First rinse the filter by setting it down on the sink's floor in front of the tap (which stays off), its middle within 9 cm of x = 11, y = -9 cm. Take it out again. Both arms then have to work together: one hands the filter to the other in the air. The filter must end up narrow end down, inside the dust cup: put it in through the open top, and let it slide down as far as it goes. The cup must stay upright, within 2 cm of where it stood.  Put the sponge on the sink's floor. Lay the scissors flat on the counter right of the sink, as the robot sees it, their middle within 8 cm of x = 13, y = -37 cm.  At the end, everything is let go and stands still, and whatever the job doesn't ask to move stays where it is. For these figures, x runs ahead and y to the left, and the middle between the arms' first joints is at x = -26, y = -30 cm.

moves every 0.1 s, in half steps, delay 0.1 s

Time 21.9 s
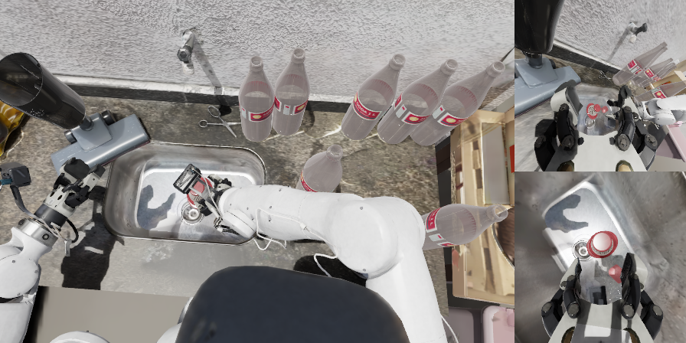C573 R463739309447577536557501583074e544630267 L411681313545512589575441470069e384663177

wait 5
R489518508
R477538517
R469546518
R469546518
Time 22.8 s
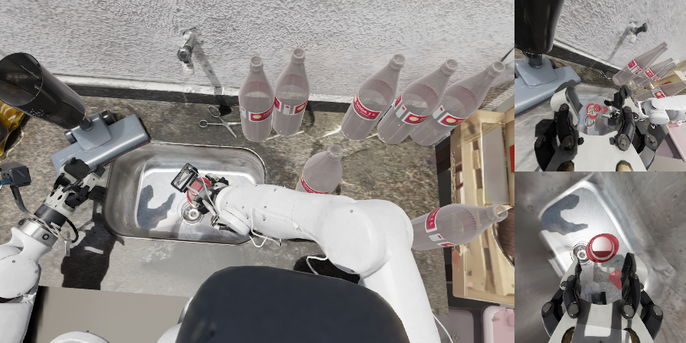C573 R460743310447577535556501583074e541634267 L411681313545512589575441470069e384663177

R475538517
R480532512e473538489
R489518506e484520493
R496506503
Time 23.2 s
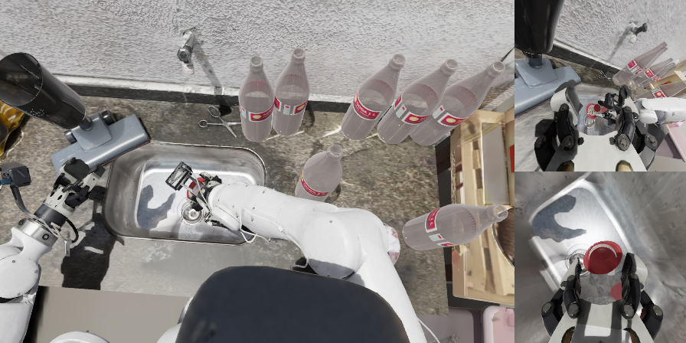C573 R455751314447577535556501583074e536644265 L411681313545512589575441470069e384663177

R500500502500500500460
R500500500500500500460
R500500500500502500469
R502500500500502500483
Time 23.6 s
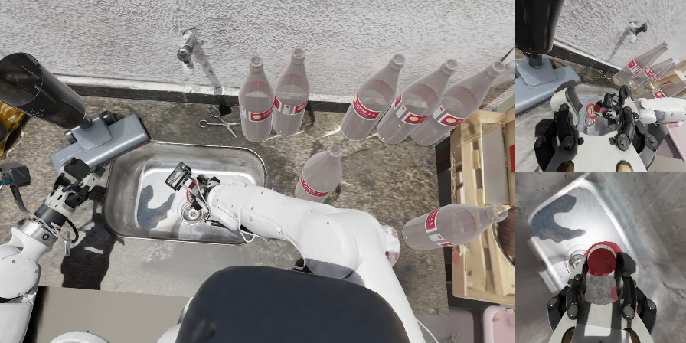C573 R454752314447577535556501583048e535644264 L411681313545512589575441470069e384663177

R500500500500500500483
R500500500500500500483
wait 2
R500466500
R500430500
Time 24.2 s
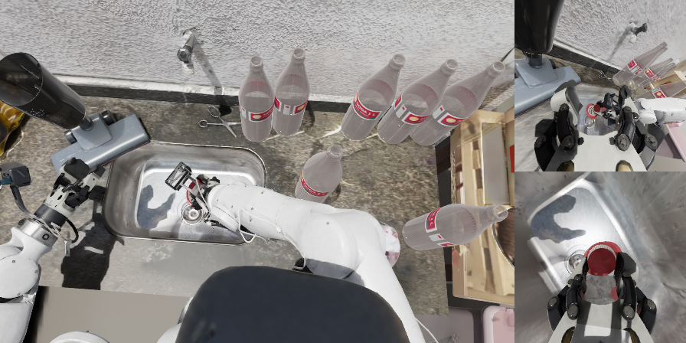C573 R454751313447577535556501583048e535643264 L411681313545512589575441470069e384663177

R500442508
R502476510e513488504
Re511504502
hold
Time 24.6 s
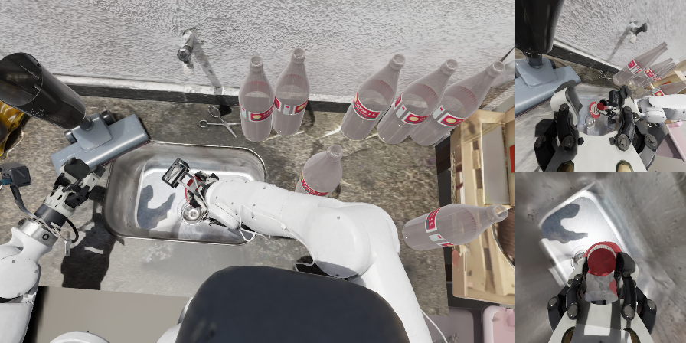C573 R455743314448577535556500583048e537637265 L411681313545512589575441470069e384663177

hold
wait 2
R498468500 L498498500494496489508
R498438500 L498498498487492476508
R488404510501504516490 L499498496483490465517
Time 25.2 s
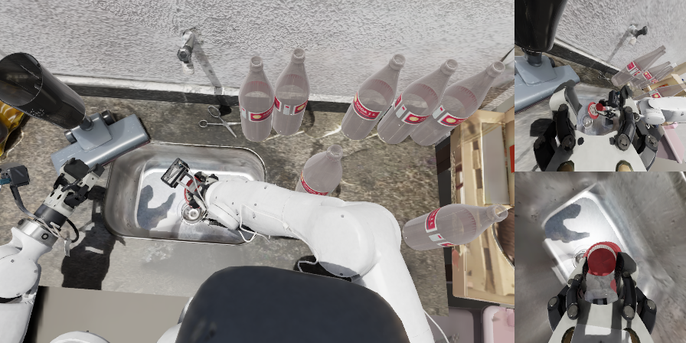C573 R454740313447578535556501583048e539635266 L410681313544512589571435473074e384663177

R481388516501508528490e559460509 L499498494478486457513
R473382519501514538490e569478509 L499498494477484453519
R465378519501516549490 L499496496479486453513
R464378513501516551490 L501496496477486453519
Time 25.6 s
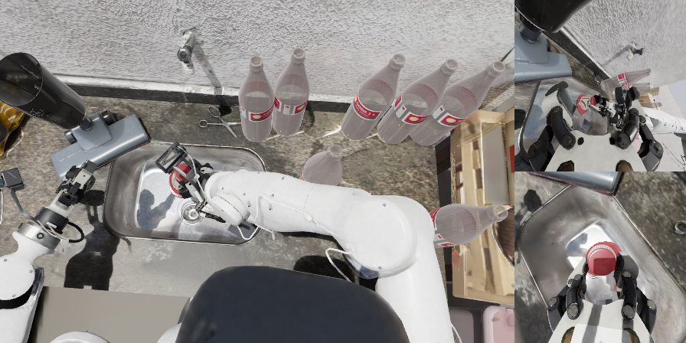C573 R449718316434564540561513578048e549628267 L409681312538513591548413492096e386663174

R463380511501516551490 L504492497477486453513
R458380506498510551490 L508486499485492454514
R460384502494504552490 L508482500491496453508e522528500
R460382502494502552490e510498500 L510482500497504450500e520534506
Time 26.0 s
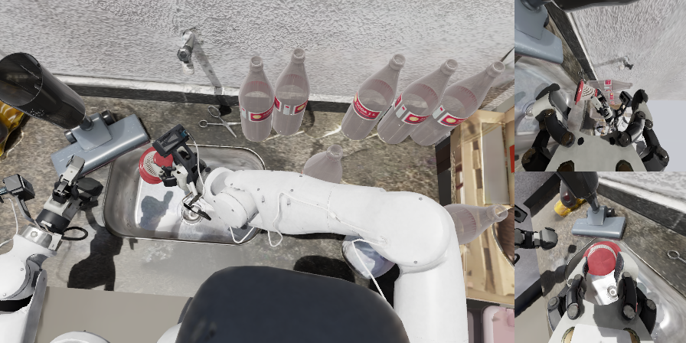C573 R441692318419536547558536573048e557629268 L410679311536513592515401508116e389666173

R459384500493502550490e498494498 L513476502504512448500
R461396497498502541490 L513476504506514448500
R465410496497502537490 L515476505504512448500
R473436495495500529490 L515478505504510455500
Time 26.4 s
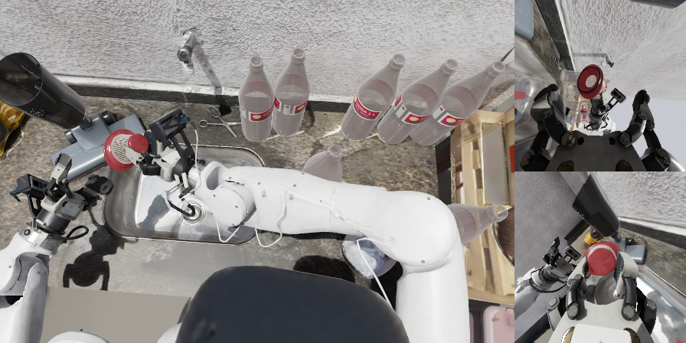C573 R433669318412509547543556570048e558629268 L414674311546496589477403507118e392672175

R479452498498500521490e477484498 L513482504505510460500
R490476500498500511490e477470496 L511486502503508471500
R496492499 L507492503502506479500
L505496503502502487500
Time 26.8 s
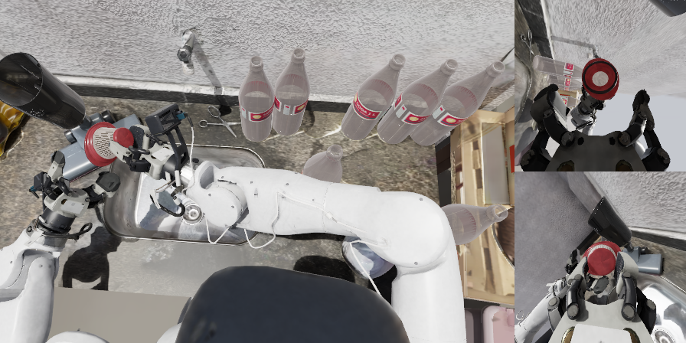C573 R430661318412499547536563569048e556628268 L416671311548481585454412507118e394677178

hold
hold
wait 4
L509496515
L520492531
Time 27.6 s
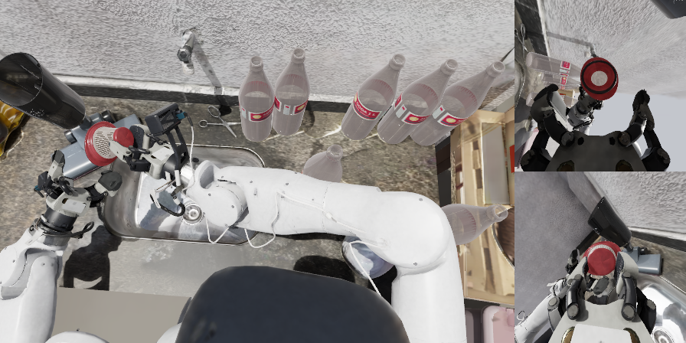C573 R430661318412499547536563569048e555627268 L417670312548479585451413507118e395678178

L527490538
L527490538
L522492532
L517494527
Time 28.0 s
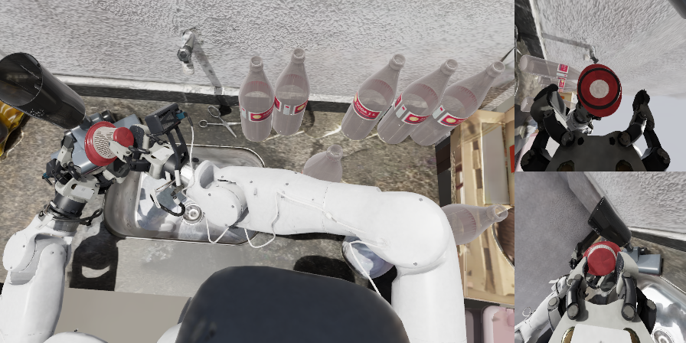C573 R430661318412499547536563569048e555627268 L421669319547479585450414506118e393681185

L511498514
L505500503
L500502500498500502460
L500502500498500502460
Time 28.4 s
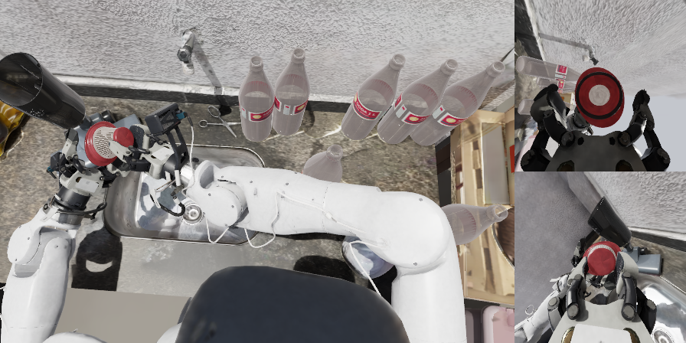C573 R430661318412499547536563569048e555627268 L423668322548479585450414506112e393682188

L500502500498500500465
L500502500498500500480
L500502500500500500480
L500502500500500500480
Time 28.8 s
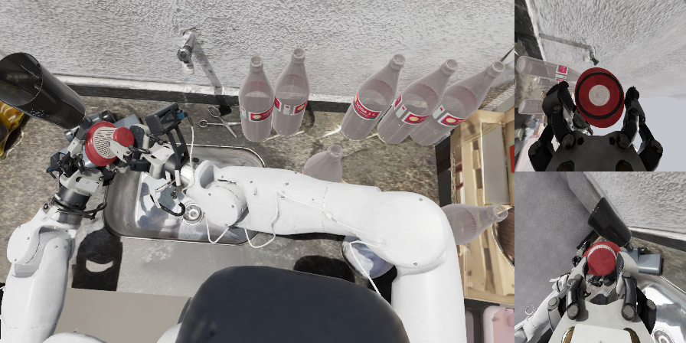C573 R430661318412499547536563569048e555627268 L423668322548479585450414507091e392682188

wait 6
R500500500502500500527
R500500500502500500527
R500502500500500500521
R500502500500500500505
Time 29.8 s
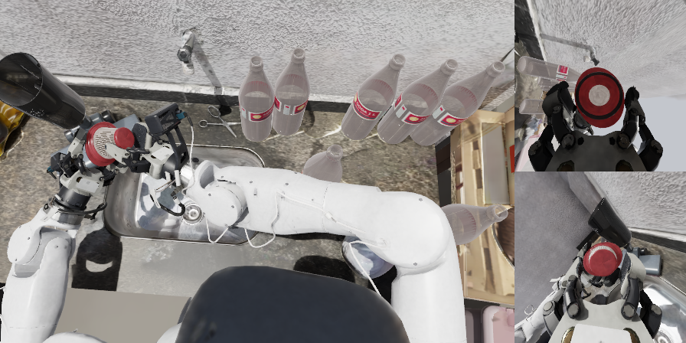C573 R430661318412498547536562569072e555627268 L423668322548480586450413507091e392682188

hold
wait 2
R532500484 L474500501501500504490
R561500468 L448504504503500506490
R599484465501502494500 L449482508508498529490
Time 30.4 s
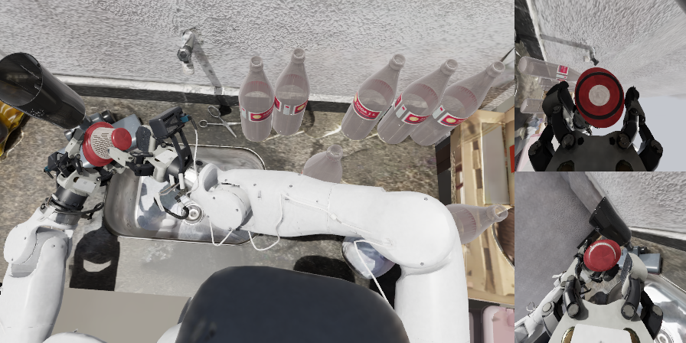C573 R434661315412498547536562570074e560625267 L420668322548479585452413507091e391681188

R620466465500502488500e609426465 L465456507512494551490
R629448470501504486500e618418447 L476432504515494560490
R629448472503504483500 L482428503513496561490
R629446472503502483500 L482422503513496559490
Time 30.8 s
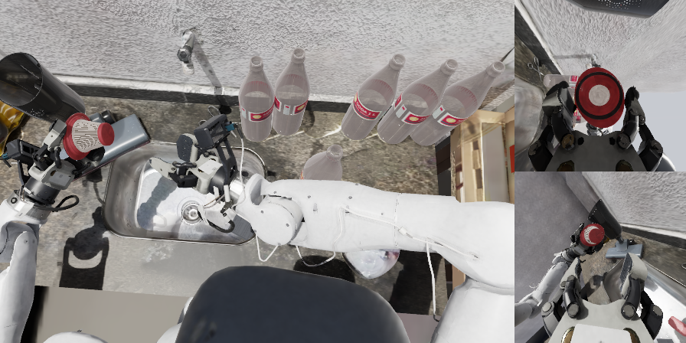C573 R457655308413506548542559569074e580613259 L413659323551491586485401498091e384674190

R629444473503504483500 L480420504515496558490
R630440475508504480500 L481424506515494560490
R628440478512504477500e603476377 L481426506515494560490
R627434482519504472500e593490368 L481432506515496558490
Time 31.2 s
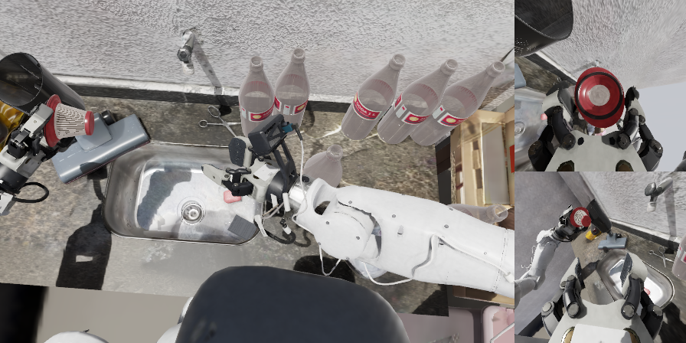C573 R483645303415517550551550570074e602602239 L409644324549504587528405489091e377665193

R627432482522504467500 L479438508513496559490
R630434488522506467500 L481452510512496551490
R631440492521506470500 L484462511512498542490
R633450493516504475500 L487476508508498531490e494498522
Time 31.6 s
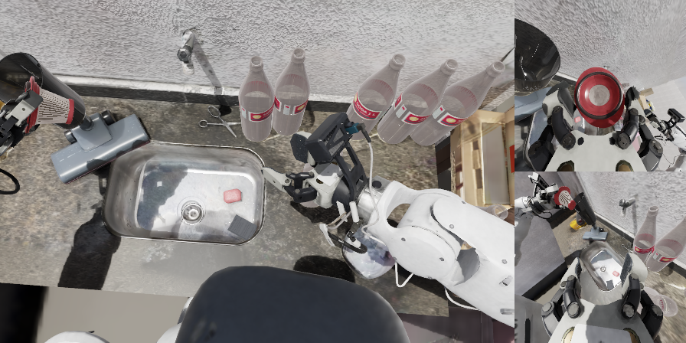C573 R510635299422531554562526574074e618604214 L405633326542514589563424482091e372657197

R636454497510506480500 L491482506504498522490e498508521
R622462501507506484500 L496484503504500509490
R604468501508504488500e523564461 L498492502
R578478502506504491500e516550477 L498496500
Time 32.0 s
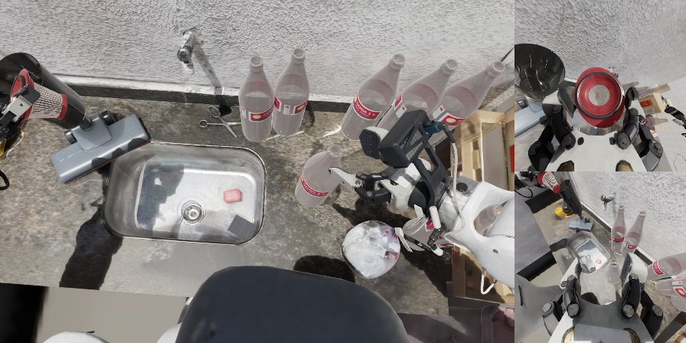C573 R532629298428539557566513574074e625613199 L404630327540517590572434481091e371657200

R557480501505502495500
R529488501 Le504516509
R511492502 Le504516509
R500496498
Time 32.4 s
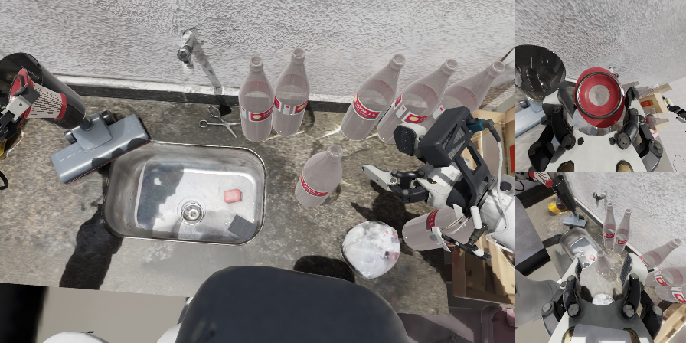C573 R545626298431541559567507574074e627621195 L403630327540517590573434480091e371658201

hold
hold
hold
hold
hold
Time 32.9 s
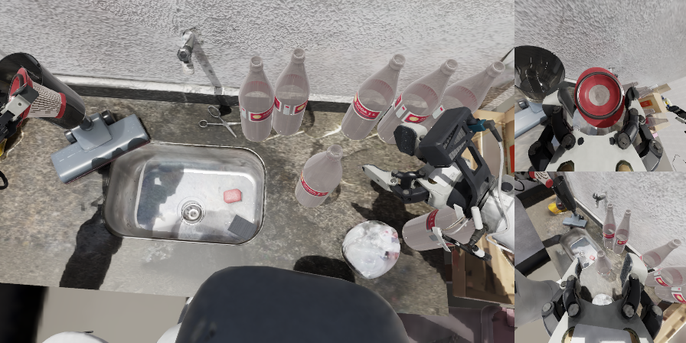C573 R545626298431541559567507574074e627621195 L403629327540516590572434480091e371659201

hold
hold
L485500515497496515490
L471500528495492527490
L457494541494488542490
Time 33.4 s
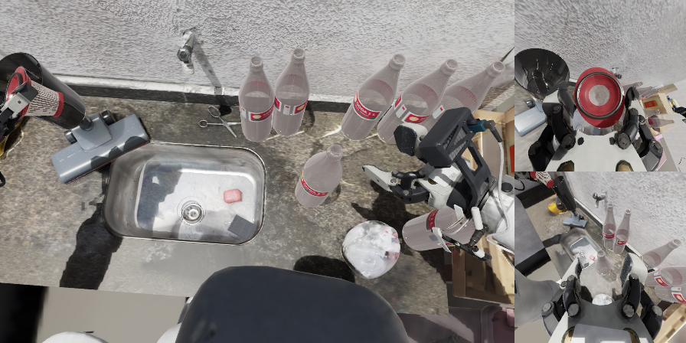C573 R545626298431541559567507574074e627621195 L401630329536521591577439483091e370656203

L446496549492486552490
L445492553490486555490e483446560
L447494555490486553490e488450563
L457500551493488548490
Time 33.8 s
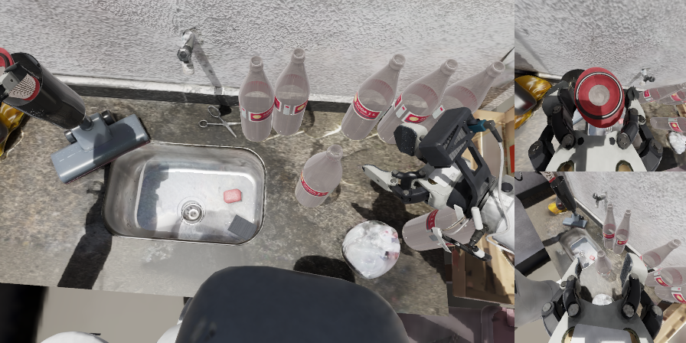C573 R545626298431541560567507574074e627621195 L391630338518536592594467494091e366646211

L462512544492488546490
L479546530493494526490
L496570521497500507490
L498572511
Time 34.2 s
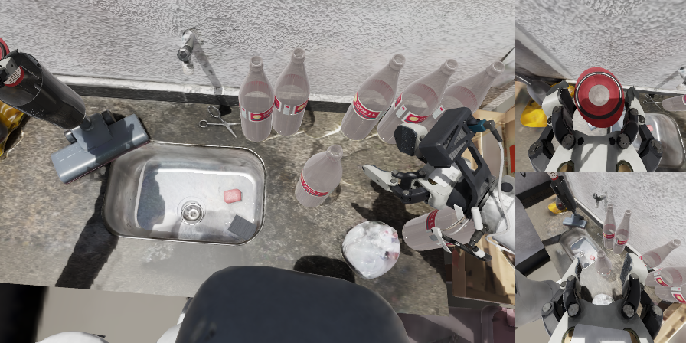C573 R545626298431541560567507574074e627621195 L383634347499541591600496503091e365639218

L501562506
L505542503
L504534501
L502516502
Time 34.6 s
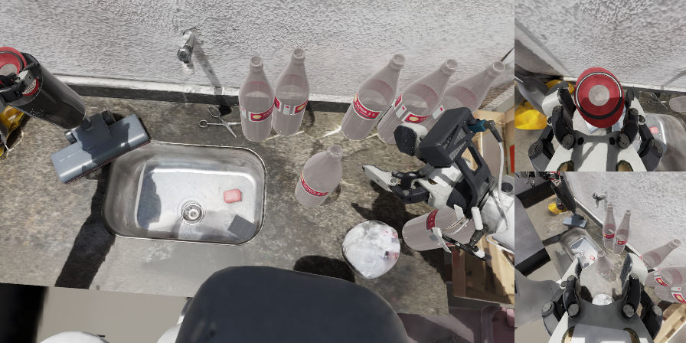C573 R545626298431541560567507574074e627621195 L383645348499542591600496503091e365640217

L502506502
L502500500500500500524
L502500500500500500524
L502500502500500500518
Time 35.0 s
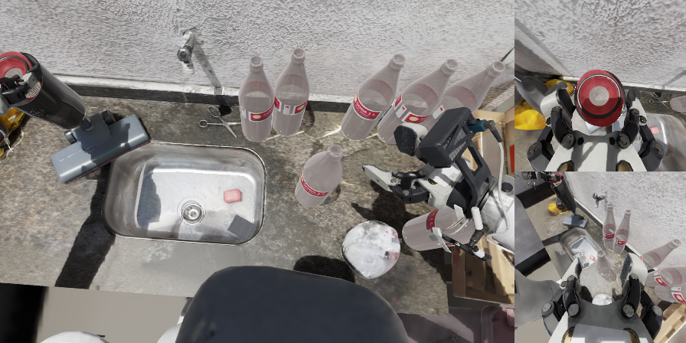C573 R545626298431541560567507574074e627621195 L383646348499542591600496503095e365640216

hold
hold
hold
hold
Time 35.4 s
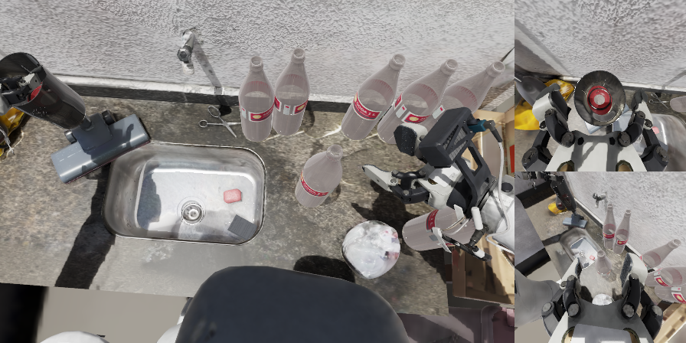C573 R545626298431541560567507574074e627621195 L383646349499542591600496503113e365641216

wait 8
L501482471
L499462443
L501458418499510516474
L506470405496520533474
L522510410494524542460
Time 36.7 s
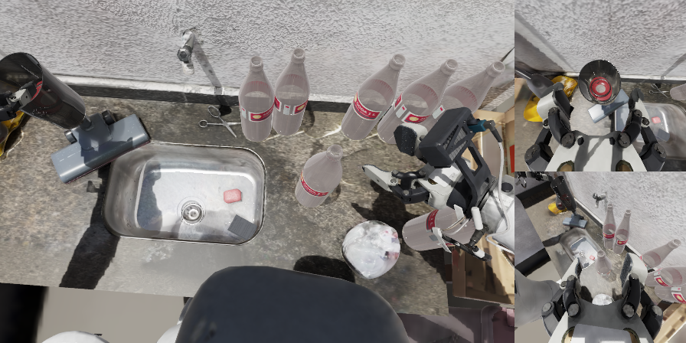C573 R545626298431541560567507574074e627621195 L384641336500545589600505497097e366646210

L534542420491528549462e524560455
L557584448480532532468e516546479
L575600478476534513485
L578614491471532508495
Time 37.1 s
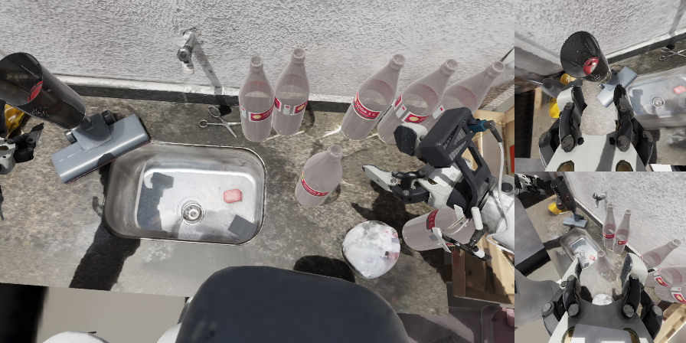C573 R545626298431541560567507574074e627621195 L391650323504553585593529477051e370655202

L577618500471528506500
L578620506472526505500
L576622506472526505500
L577620510472526503500
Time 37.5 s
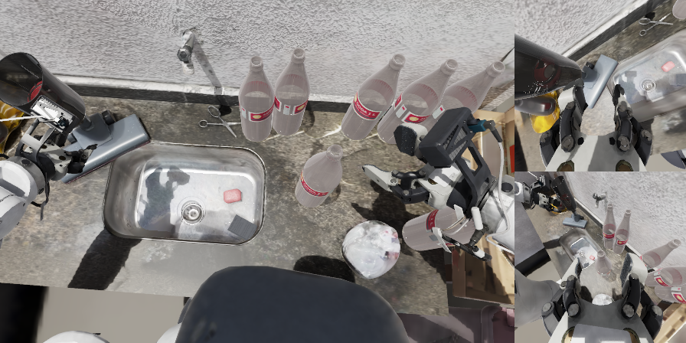C573 R545626298431541560567507574074e627621195 L408673323519568571584526453047e367649206

L576618512472526503500
L577614520471528506500
L580610526467530508500
L581598542478524504500
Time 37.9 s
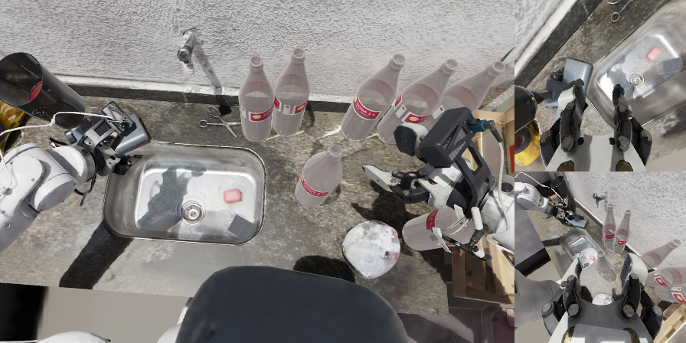C573 R545626298431541560567507574074e627621195 L428699327532582548571514430047e368630230

L583590553491516496500
L584570570494514491500
L589550583496514489500
L579528585498512490500
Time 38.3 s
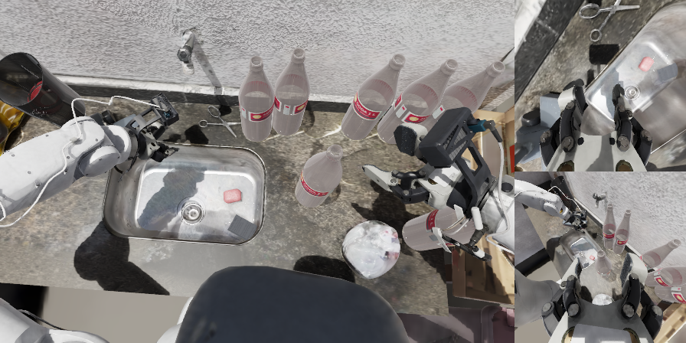C573 R545626298431541560567507574074e627621195 L447714340542583537561505421047e383619259

L567522573499510492500
L550512560499506492500
L537508544499504494500
L517504523
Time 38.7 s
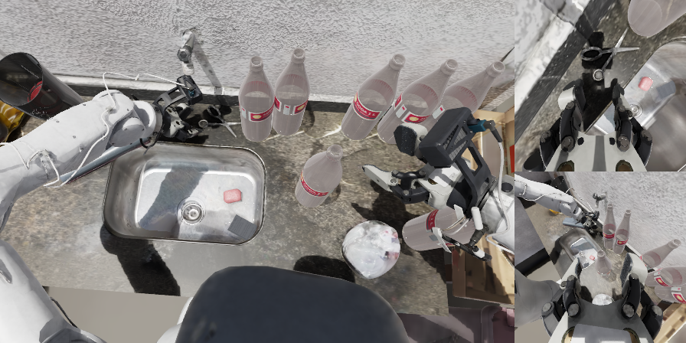C573 R545626298431541560567507574074e627621195 L460718353549581533556500417047e396622273

L505500507e514494508
Le509490502
hold
hold
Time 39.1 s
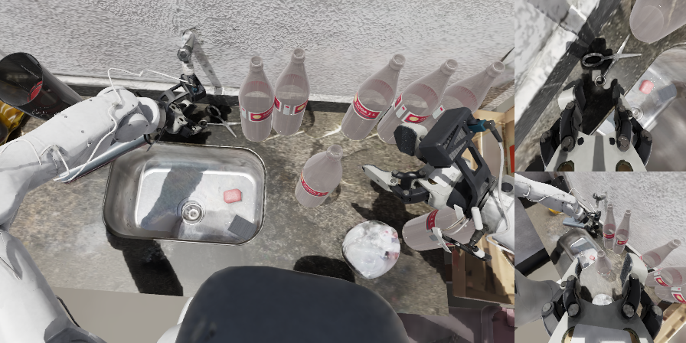C573 R545626298431541560567507574074e627621195 L461719355550580533556499417047e399623275

hold
hold
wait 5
L514512510
L530524519
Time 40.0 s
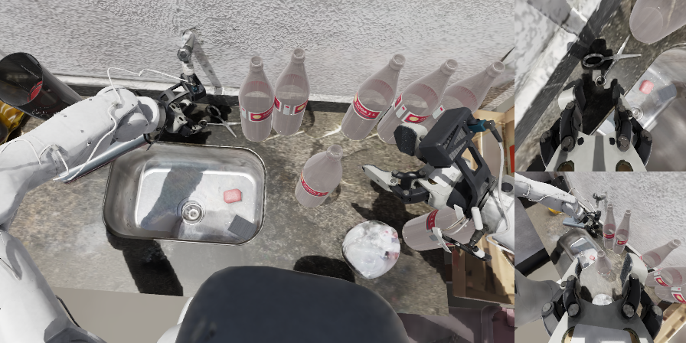C573 R545626298431541560567507574074e627621195 L462719356550580533556500417047e400623276

L531528512
L520528508
L507522505e527500513
L504518499e524494510
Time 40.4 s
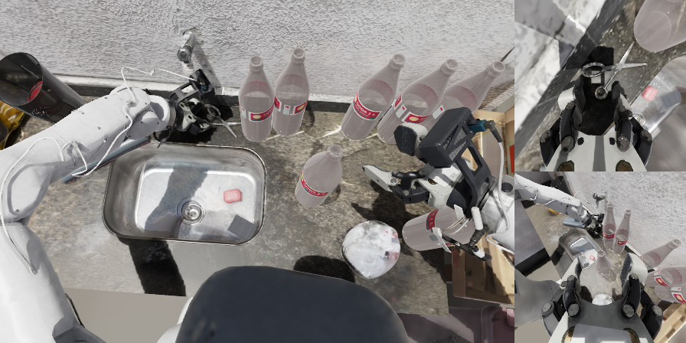C573 R545626298431541560567507574074e627621195 L466723358550580533556499417047e405626279

L496514501
L500510500
L502508498
L502506498
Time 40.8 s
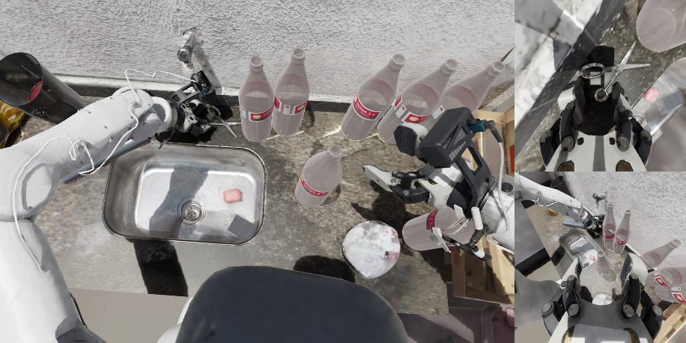C573 R545626298431541560567507574074e627621195 L466725359550580533556500417047e408625280

L499506496
L499506496
L501506496
L499506496
L499506496
L499506496
L499506496
L499506496
L499506496
L499506496
L499506496
L499504496500500500484
L499500496500500500484
L501500494498500500470
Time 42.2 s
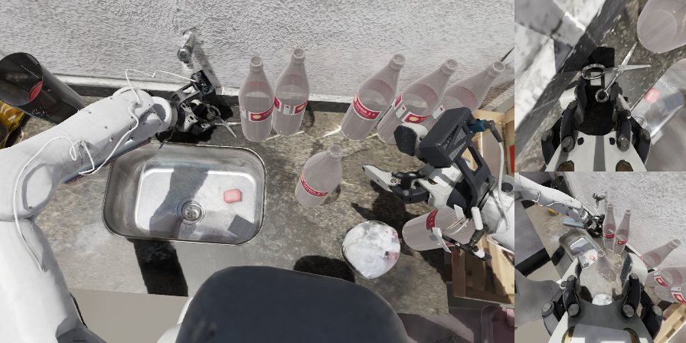C573 R545626298431541560567507574074e627621195 L466725359550580534556500417037e408625280

L501502496498500500477
L500502498500500500487
L500500498500500500489
L500502498500500500489
